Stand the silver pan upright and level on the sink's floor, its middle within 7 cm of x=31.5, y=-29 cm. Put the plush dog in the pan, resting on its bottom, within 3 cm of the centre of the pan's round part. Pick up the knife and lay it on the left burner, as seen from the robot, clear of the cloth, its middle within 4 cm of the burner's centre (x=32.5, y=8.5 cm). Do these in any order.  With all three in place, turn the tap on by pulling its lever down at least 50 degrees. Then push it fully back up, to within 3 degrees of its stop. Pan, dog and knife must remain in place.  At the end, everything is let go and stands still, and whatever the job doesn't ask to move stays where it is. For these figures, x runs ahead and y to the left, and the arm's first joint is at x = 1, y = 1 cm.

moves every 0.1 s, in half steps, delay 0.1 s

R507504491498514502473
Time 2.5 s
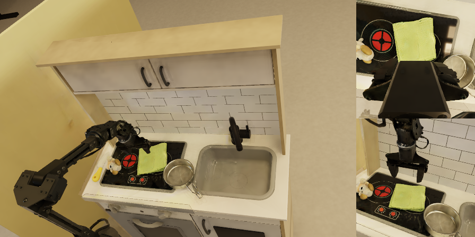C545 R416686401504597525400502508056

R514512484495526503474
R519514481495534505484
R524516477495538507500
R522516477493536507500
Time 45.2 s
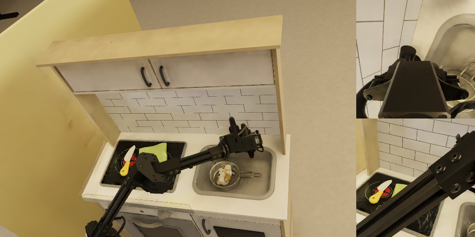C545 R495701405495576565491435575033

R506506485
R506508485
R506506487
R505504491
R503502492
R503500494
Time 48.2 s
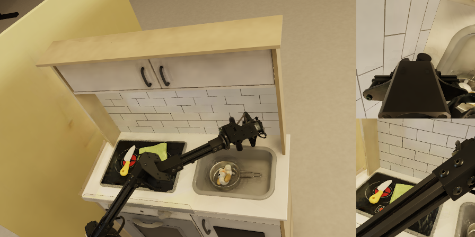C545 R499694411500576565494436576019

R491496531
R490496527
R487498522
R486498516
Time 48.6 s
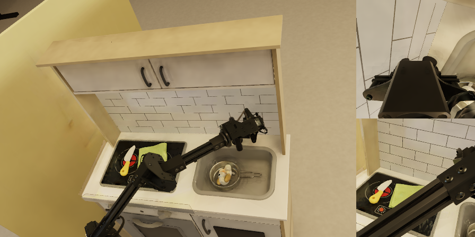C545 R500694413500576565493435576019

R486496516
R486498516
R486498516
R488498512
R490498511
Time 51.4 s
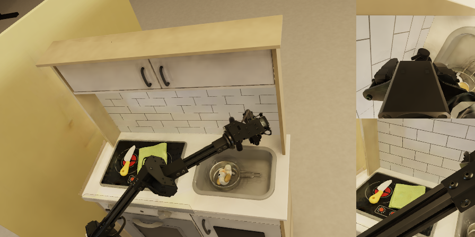C545 R500688405493577563490437577055

R533498452502508498500
R531498454503508496500
R531500456503508496500
R529498456500508498500
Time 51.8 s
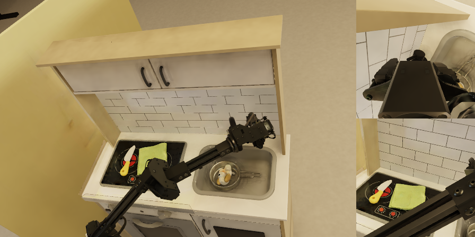C545 R502688402494577563490436576055

R526498459500508498500
R525498465502508498500
R523498467500508498500
R521500467500508498500
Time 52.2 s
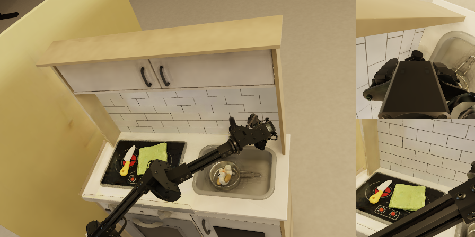C545 R503688401494577563490436576055

R523498467503508496500
R523496467501508496500
R518496474500506498500
R510498485
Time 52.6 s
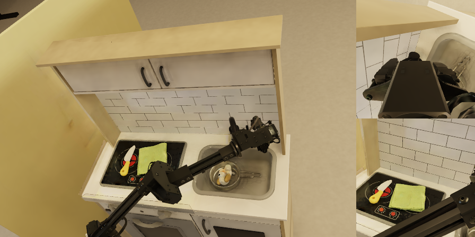C545 R505688398495577564492436577055

R503500496
hold
hold
hold
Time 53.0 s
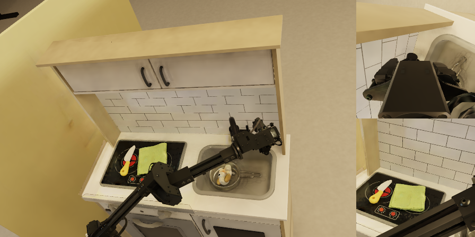C545 R506688397496577564492436577055

hold
hold
hold
hold
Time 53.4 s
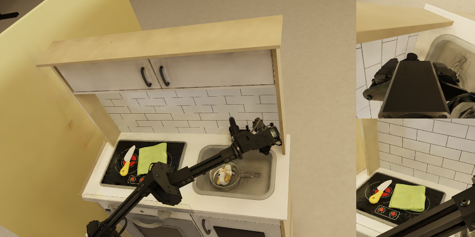C545 R506688397496577564492436577055

hold
hold
hold
hold
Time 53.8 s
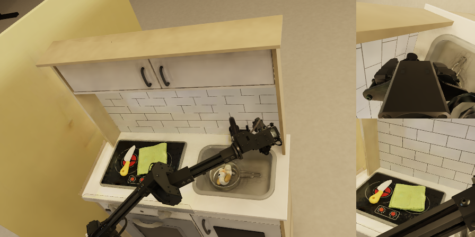C545 R506688397496577564492436577055

hold
hold
hold
hold
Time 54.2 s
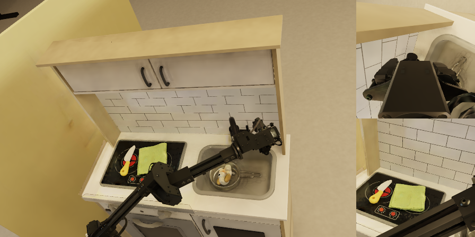C545 R506688397496577564492436577055

done
